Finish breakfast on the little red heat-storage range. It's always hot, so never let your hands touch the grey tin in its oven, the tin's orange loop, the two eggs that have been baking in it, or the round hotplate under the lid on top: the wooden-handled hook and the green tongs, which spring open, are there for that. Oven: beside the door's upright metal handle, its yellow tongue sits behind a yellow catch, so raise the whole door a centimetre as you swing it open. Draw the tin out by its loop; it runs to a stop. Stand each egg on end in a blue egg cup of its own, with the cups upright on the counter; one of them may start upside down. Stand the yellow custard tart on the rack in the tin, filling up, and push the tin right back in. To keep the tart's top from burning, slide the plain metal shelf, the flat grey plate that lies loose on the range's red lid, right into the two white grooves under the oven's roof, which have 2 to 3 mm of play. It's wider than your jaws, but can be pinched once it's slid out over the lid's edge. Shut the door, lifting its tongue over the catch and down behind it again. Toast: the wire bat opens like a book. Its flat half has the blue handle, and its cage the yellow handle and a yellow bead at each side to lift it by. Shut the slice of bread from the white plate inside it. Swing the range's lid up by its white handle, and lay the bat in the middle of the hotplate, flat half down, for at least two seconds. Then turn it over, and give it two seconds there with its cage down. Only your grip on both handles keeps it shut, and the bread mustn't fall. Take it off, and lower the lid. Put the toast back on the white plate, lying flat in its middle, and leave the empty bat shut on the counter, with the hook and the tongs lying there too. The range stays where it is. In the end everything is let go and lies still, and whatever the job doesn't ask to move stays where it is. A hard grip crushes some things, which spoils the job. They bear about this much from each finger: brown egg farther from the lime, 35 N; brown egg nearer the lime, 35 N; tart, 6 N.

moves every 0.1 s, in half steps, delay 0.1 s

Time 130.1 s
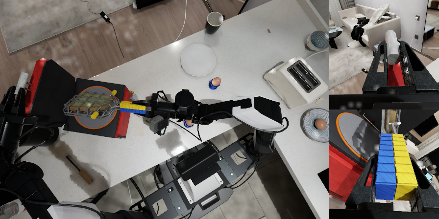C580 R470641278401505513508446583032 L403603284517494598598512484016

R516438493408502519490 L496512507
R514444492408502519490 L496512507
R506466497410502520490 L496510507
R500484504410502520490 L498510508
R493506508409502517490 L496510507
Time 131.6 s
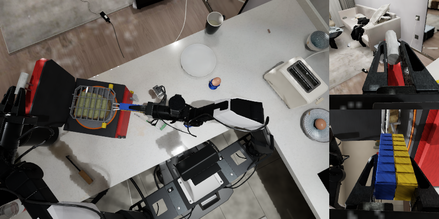C580 R464660279401504512504600499032 L403603284517493598598512484016

R494514503 L497508505
R495510504 L499508506
R496508502 L498510508
R499506502 L497510505
L496510507
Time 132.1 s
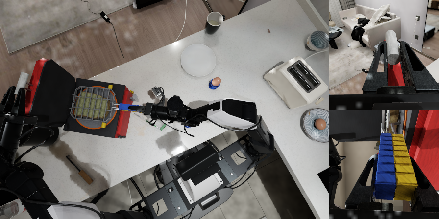C580 R463663280401502512502600500032 L403603284517493598598512484016

R499498502499500502515 L497508505
R499496502499500502515 L496510507
R502498501499500502513 L496510507
L496512507
L499512506
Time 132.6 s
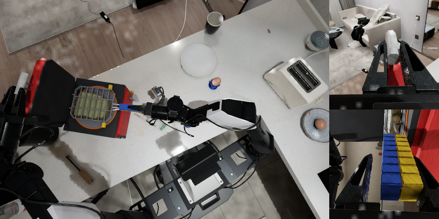C580 R463662280401501512501600500046 L403603284517493598598512484016

L499510506
L499508506
L499510506
L499508506
L499510506
L499508506
L499508506
L499510506
L499510506
L499508506
L499508506
L499508506
L499510506
L499510506
L499508506
L499508506
L499510506
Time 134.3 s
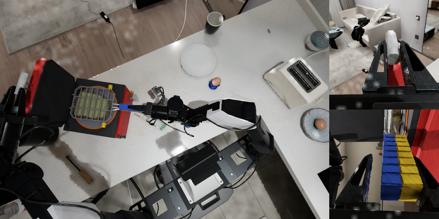C580 R463662280401501512501600499046 L403603284517493598598512484016

L499510506
L499508506
L499508506
L499508506
L499510506
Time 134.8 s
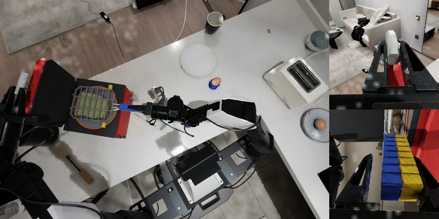C580 R463662280401501512501600499046 L403603284517493598598512484016

L499510506
L499508506
L499508506
L499510506
L499510506
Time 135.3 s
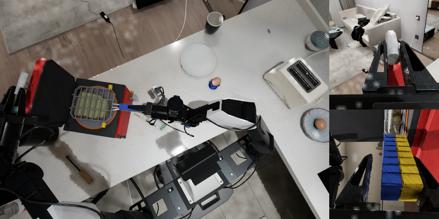C580 R463662280401501512501600499046 L403603284517493598598512484016

L499508506
L499508506
L499510506
L499510506
R499506502 L499508506
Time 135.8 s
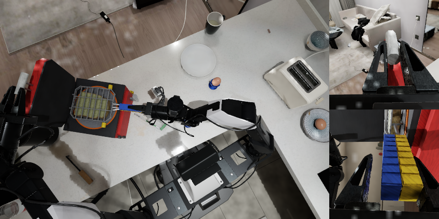C580 R463662280401501512501600499046 L403603284517493598598512484016

R499510502 L499508506
R499510502500502500460 L499510506
R500508500501500498460 L499510506
R498504499500500500468 L499508506
R500500500500500500469 L499508506
R500500500500500500469 L499510506
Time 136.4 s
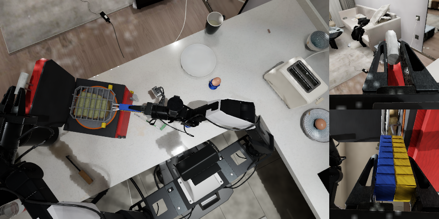C580 R463664280401501512501600500032 L403603284517493598598512484016

R503486495 L499510506
R507468492 L499508506
R510452490 L499508506
R512444486 L499510506
R513438489521500503490 L499510506
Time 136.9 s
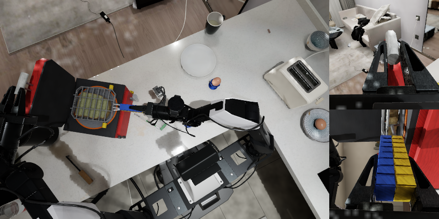C580 R465661279401505513505600499032 L403603284517493598598512484016

R514434492540500502490 L499508506
R519414495567498499490 L499508506
R524400495587498497490 L499508506
R525390496594498501490 L499510506
R524394498594498501490 L499510506
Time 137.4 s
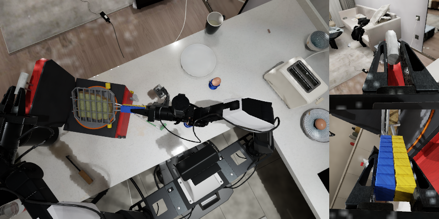C580 R469649278401506513513580559032 L403603284517493598598512484016

R520410498593498498490 L499508506
R517420498592498497490 L499508506
R514432496591498499490 L499508506
R513438494592500500490 L499510506
R505462496593500498490 L499510506
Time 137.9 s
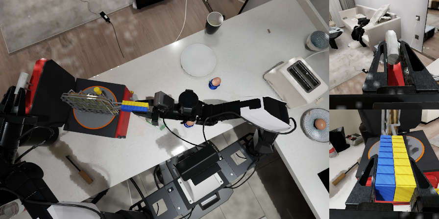C580 R472637277401505513513506599032 L403603284517493598598512484016

R499482502593498495490 L499510506
R493502505593498495490 L499508506
R488516505593498495490 L499508506
R483532506593500495490 L499510506
R479544504592500493490 L499510506
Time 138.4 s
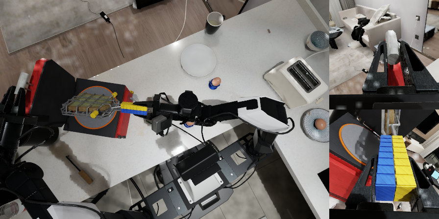C580 R470642276401503513507427568032 L403603284517493598598512484016

R477554503592500493490 L499508506
R475560504592498493490 L499508506
R479550504572498495490 L499510506
R484538504552500498490 L499510506
R487522502528500504490 L499508506
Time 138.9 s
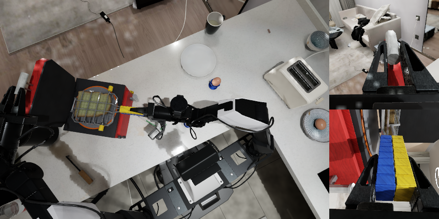C580 R465658277401504512496400504032 L403603284517493598598512484016

R489514503508500507490 L499508506
R489514503501500505490 L499510506
R492510502501500505490 L499510506
R494512503 L499508506
R495514501 L499508506
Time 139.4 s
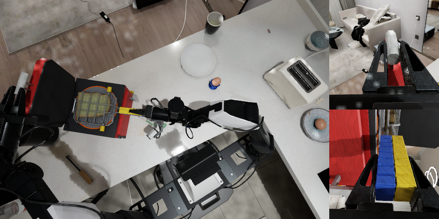C580 R463662277401501512499400501032 L403603284517493598598512484016

R496510502 L499508506
R497504501 L499510506
R499502502500502500535 L499510506
R499502502500502500535 L499510506
R498500499500500500529 L499510506
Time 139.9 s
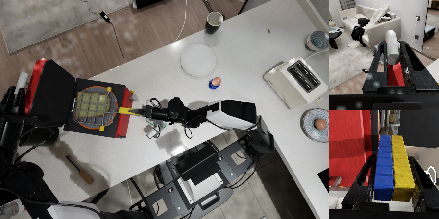C580 R463663277401500512500400500057 L403603284517493598598512484016

R498498499502500501509 L499508506
L499508506
L499510506
L499510506
L499508506
L499508506
L499510506
L499510506
L499508506
L499508506
L499510506
L499510506
L499510506
L499510506
L499508506
L499510506
L499510506
R503500499482500503500 L499508506
R506502497465498505500 L499508506
R511500497443498507500 L499508506
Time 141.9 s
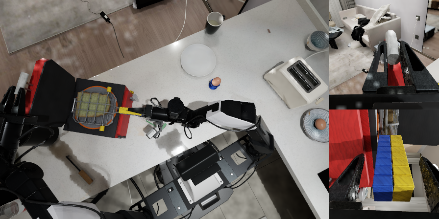C580 R463663277401499513503401512065 L403603284517493598598512484016

R514502496429498508500 L499510506
R513498498425500506500 L499510506
R512496500427502502500 L499510506
R509498501427504486500 L499510506
R508500498428506473500 L499508506
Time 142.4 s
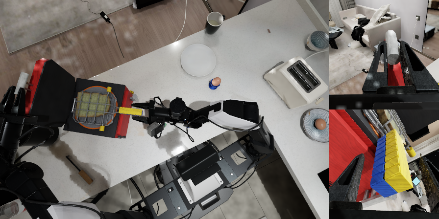C580 R466665277401508513503430572065 L403603284517493598598512484016

R503490499432510470500 L499508506
R497480501435514472500 L499510506
R493486500441518471500 L499510506
R491488499446520469500 L499508506
R488490498452520470500 L499510506
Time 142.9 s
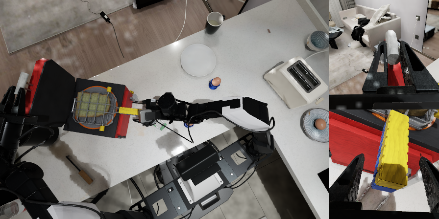C580 R465665278410543512504481598065 L403603284517493598598512484016

R485498498460518470500 L499510506
R486500497474512476500 L499508506
R489500496487506483500 L499508506
R494502494495502493500 L499510506
R496502495 L499510506
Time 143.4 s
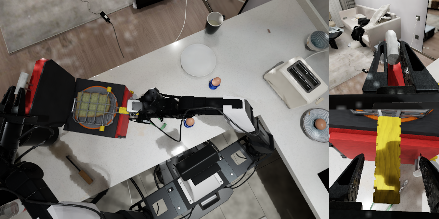C580 R463665279421560511513499599065 L403603284517493598598512484016

L499508506
L499510506
L499510506
L499508506
L499510506
L499510506
L499508506
L499508506
L499508506
L499510506
L499510506
L499510506
R504502498 L499508506
R506506494 L499510506
R505506496498500499460 L499510506
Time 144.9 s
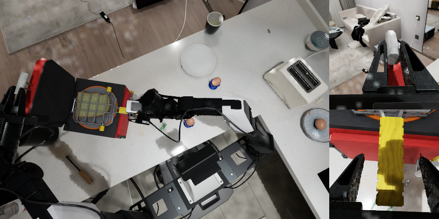C580 R463666277421560510513500599065 L403603284517493598598512484016

R503500499500500500460 L499508506
R501496503500500500460 L499508506
R499496502500500500468 L499510506
R500498500500500500476 L499510506
R499498502502500501476 L499510506
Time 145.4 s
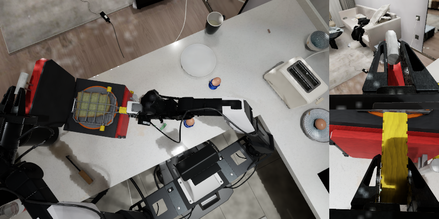C580 R464666277421561510513500599025 L403603284517493598598512484016

R499500502502500501476 L499508506
L499508506
L499510506
L499510506
L499508506
L499508506
L499510506
L499510506
L499508506
L499508506
L499510506
L499510506
L499508506
L499508506
R514478503500500507490 L511510504497500501490
R528456504502502513490 L523512504497500505490
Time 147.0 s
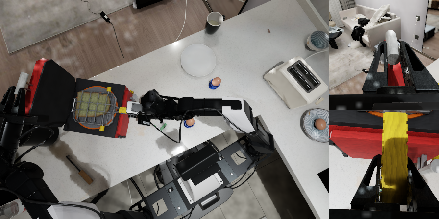C580 R464666277421560511513499599025 L403603284516493598598513485016

R563442499501502510490 L541512501495502509490
R588432495499500509490 L554512499494504510490
R603426492499500509490 L567518495492504514490
R606426492499502509490 L580522493490502517490
R600408507499508506490 L587528492490502517490
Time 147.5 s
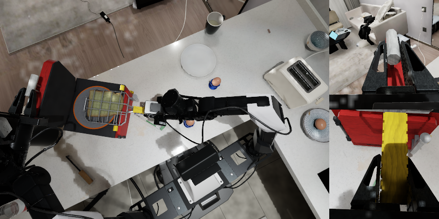C580 R484658276420559512514499599025 L413605283514499599595529487017

R596390521498514503490 L588532491490504517490
R601386533498520503490 L590540492492504518490
R608394537498524503490 L591546490490504517490
R615448541497526501490 L594554489489502519490
R617494541497526501490 L594562489488502521490
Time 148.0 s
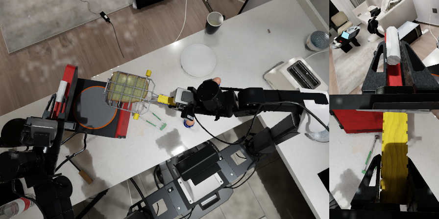C580 R508639283425561524530499595025 L430612280508506599586550490017

R604554543498524496490 L592572488489502524490
R584590543498522496490 L592580488491500525490
R561614539498518499490 L588592488491500525490
R551624536499516497490 L582600489490498526490
R538628534499514497490 L575608490488498525490
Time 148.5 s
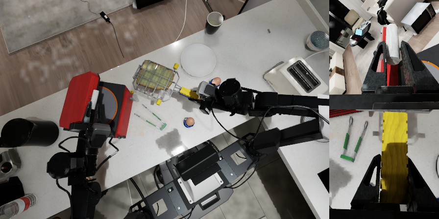C580 R526662293432564535546500589025 L447627277499511599570571493017

R531628534499512497490 L568616490487496527490
R523632532498510496490 L555622492489494528490
R522638531496510495490 L547626495490494529490
R515636530498508496490 L532616497491494525490
R514636529498508496490 L522610499490494522490
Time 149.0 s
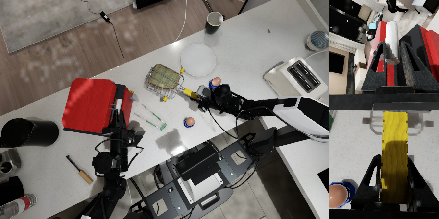C580 R531692300435564541553499585025 L457649276489511599549587496017

R511622520498506499490 L512594500488494516490
R509610512500504500490 L504584500489494512490
R505584503501502503490 L500556500493496508490
R504568498500500504490 L497532501497496505490
R502548497501498505490 L496518500
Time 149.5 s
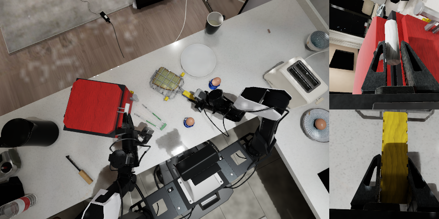C580 R533714303436562544556499583025 L459662276484513598540592494017

R501538498 L496516500
R501522498 L496516500496500500514
R500508500 L496516500496500500514
R501504498 L497514501496500500511
L503502499
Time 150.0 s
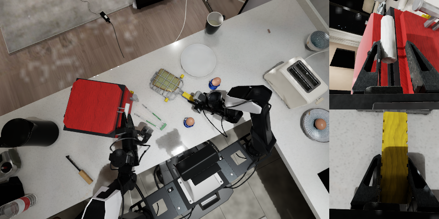C580 R533718304434560545556499583025 L458664276483514597539592493030

hold
L504500498
hold
R501502498500500500526
R501502498500500500526
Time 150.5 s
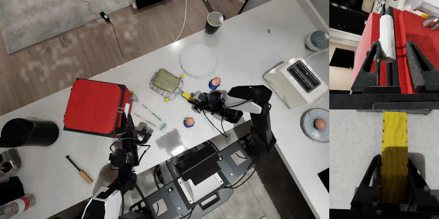C580 R533718304434560545556499583028 L458664276483515597539592493030

R500502500500500500521
hold
hold
hold
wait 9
R521478487494500494516 L504492472
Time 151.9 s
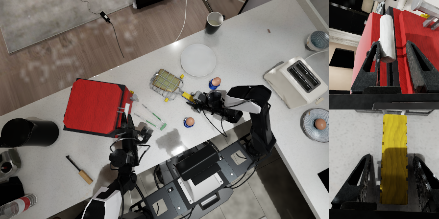C580 R533718304434560545556499583049 L458664276483515597539592493030

R543454474489500487516 L509482443
R553432468490500485510 L539492435497512501500
R548416472494502490500 L565506443495524501500
R527442485 L583544483485514489500
R504464500 L589570521478498474500
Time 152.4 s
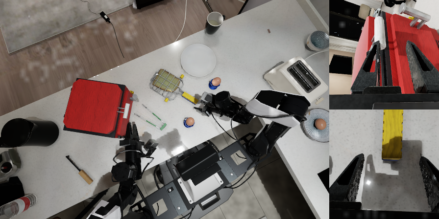C580 R544708297442572539556500583066 L467665264490519598541590487030

R496488502 L594590554472490472500
R497494501 L587594566470486476500
R497496501 L580592573471486481500
R497496501 L577590574473490487500
R497496501 L574590572473494491500
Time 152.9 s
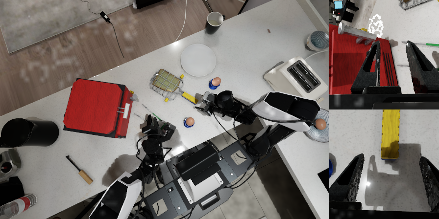C580 R544707297442571540556500583066 L486688278486544588562574473030

R498496499 L572592571472496496500
L572592571474500501500
L573592570475504504500
L547558543485504503500
L519522520
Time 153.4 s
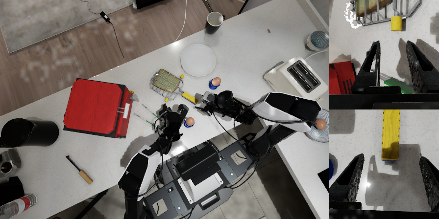C580 R543707297441571540556500583066 L502708293486562577562566458030

L501496505
L500494504
L501496503
L501498503
hold
hold
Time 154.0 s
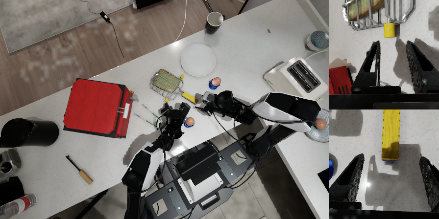C580 R543707297441571540556500583066 L502708293486562577562566458030

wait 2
L497510517
L493522533
L490530533
L486532529
L492524523
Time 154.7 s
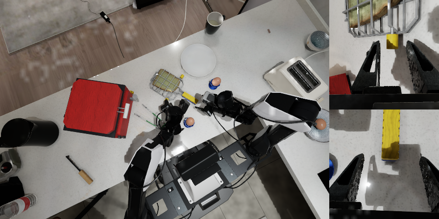C580 R543707297441571540556500583066 L502711299486561578562566458030

L494518519
L495514509497498501481
L496508502497498501481
L498504499499500502489
L498504499
